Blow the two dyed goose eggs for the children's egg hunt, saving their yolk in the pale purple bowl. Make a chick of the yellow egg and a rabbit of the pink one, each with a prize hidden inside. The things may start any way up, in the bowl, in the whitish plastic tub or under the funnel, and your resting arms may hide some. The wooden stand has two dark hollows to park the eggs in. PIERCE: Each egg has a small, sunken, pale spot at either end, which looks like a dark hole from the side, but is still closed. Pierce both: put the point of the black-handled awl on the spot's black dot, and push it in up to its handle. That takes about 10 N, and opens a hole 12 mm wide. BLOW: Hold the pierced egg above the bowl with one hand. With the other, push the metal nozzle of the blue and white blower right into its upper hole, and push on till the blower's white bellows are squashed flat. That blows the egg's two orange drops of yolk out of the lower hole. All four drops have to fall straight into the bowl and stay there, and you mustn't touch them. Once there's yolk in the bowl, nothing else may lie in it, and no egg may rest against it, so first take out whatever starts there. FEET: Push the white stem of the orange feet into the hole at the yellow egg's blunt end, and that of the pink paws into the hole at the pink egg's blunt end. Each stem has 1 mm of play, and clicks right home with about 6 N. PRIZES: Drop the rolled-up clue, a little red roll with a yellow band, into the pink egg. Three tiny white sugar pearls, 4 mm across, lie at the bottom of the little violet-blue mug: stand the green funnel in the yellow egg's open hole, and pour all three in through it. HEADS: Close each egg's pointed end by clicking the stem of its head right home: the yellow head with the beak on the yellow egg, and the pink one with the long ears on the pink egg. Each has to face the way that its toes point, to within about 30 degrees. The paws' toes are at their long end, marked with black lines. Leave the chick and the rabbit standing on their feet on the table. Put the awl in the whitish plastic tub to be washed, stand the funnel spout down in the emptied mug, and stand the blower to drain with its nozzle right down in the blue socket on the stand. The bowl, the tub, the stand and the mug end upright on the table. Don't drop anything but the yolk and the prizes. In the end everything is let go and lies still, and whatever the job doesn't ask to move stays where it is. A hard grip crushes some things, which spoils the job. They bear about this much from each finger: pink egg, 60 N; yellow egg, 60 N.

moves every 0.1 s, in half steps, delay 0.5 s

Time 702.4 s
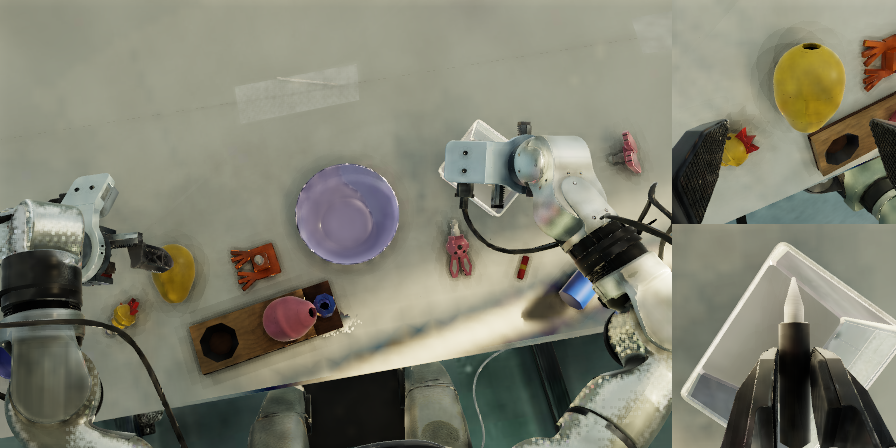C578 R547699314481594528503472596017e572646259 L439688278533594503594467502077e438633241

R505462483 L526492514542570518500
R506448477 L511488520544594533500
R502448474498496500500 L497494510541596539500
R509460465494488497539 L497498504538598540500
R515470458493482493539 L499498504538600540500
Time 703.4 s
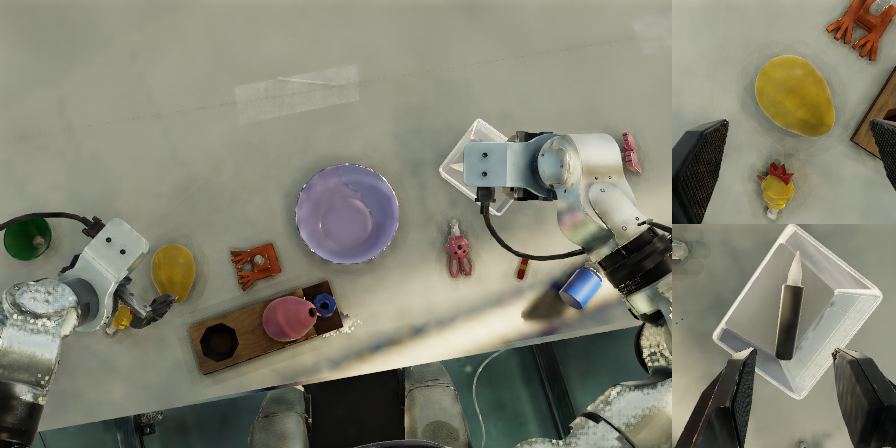C578 R553688309485595526498474596062e577639254 L443687276533588533568502426077e428632219

R539510431486456486500 L501502496534598540500
R541512431484456487500 L499502496534598540500
R541514431484456487500 L499500496534598540500
R543522430483458489500 L496500497534598540500e502524525
R544524434483462489500 L495500495531592537500e503524523
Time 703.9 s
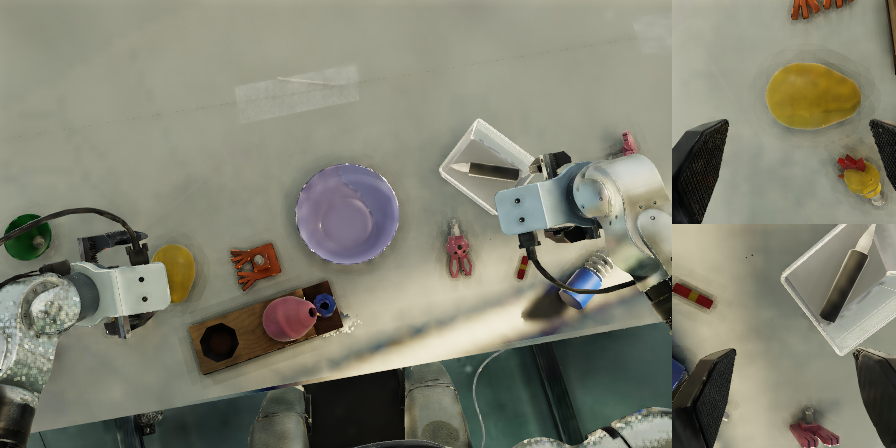C578 R562686296490598517470481593067e582633245 L443686277533588534497537407077e428633219

R530522452487474494500 L492498497522562528500
R524522459488480496500 L490494498519550523500
R524524461488482496500 L494498499517546521500
R526524461488484496500 L494500497515544521500
R524522465488486496500 L494500497513536518500
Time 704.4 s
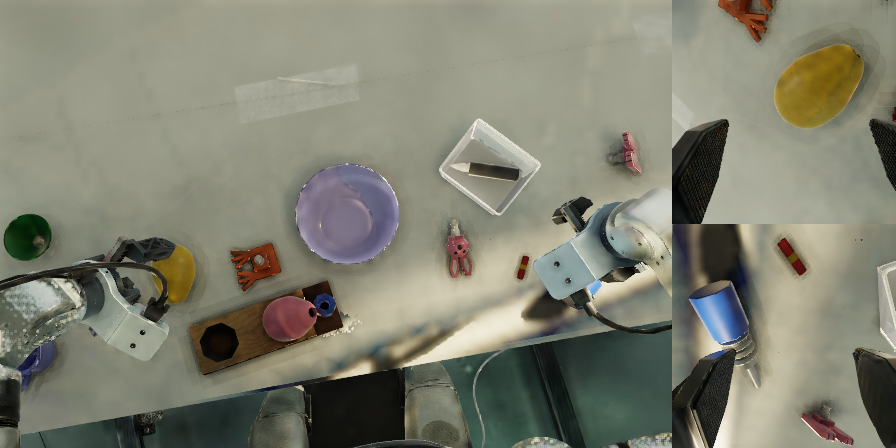C578 R572687283496600506440493580067e585628238 L445687277534588533429547448077e428636223

R521518469490490497500 L496502497510530514500
R514514478492496499500 L496508497509518509500
R509510483494500499500 L497512495507508507500
R506510487494502499500 L499514496510502503500
R504510486494504499500 L500512500512500504500
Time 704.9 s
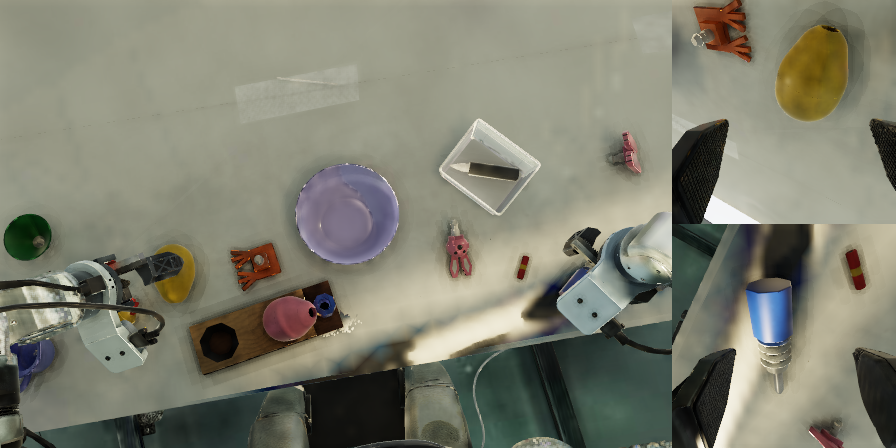C578 R576690277499600501428498569067e585626236 L444686277534588534411541481077e429638224

R504510486494504501500 L500510502514500504500
R504510486494504501500 L499502506510500503500
R504510486494504501500 L499498506506500501500
R504510486494504499500 L497498506
R504510486494504499500 L497498504
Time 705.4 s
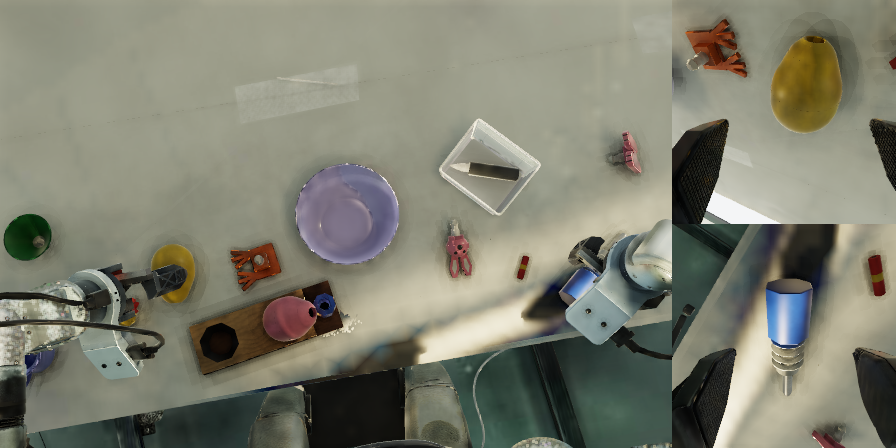C578 R577691276500600500426500567067e585626236 L444689275533587536409539490077e428639222

R504510486494502501500
R506508489494504501500
R506508489494504501500
R504510488494504501500
R502510488
